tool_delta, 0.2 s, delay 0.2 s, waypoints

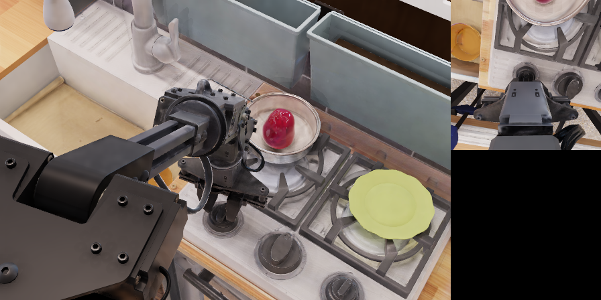R -4 543 320, -1 100 0, 92 1 -39, 22. Camera 587, 0 81 59, 100 0 0

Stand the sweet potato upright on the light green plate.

R546509451500500491526
